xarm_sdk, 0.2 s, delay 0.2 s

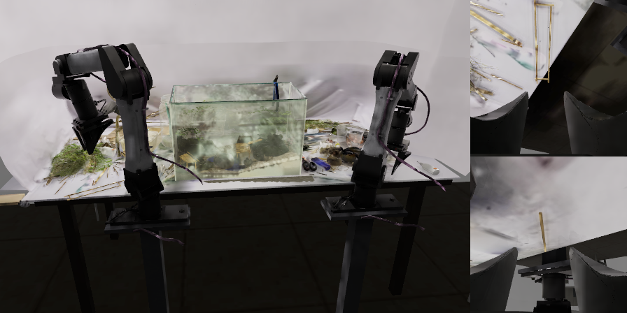R 186 -458 24, -18 19 -96, -69 -73 -1, 61. L 171 498 148, 5 -21 -98, -85 -52 7, 42. Camera -911 157 578, 91 -9 -40, -10 -100 0
right.set_servo_cartesian([186.2, -458.5, 24.2, -179.1, 15.2, -43.1])
right.set_gripper_position(598)
left.set_servo_cartesian([170.9, 498.2, 148.0, 176.0, -12.0, -57.8])
left.set_gripper_position(411)

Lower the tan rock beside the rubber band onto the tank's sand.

right.set_servo_cartesian([226.2, -427.1, 75.7, -182.9, 3.7, -60.2])
right.set_gripper_position(603)
left.set_servo_cartesian([170.8, 498.4, 147.7, 176.0, -12.0, -57.8])
left.set_gripper_position(413)
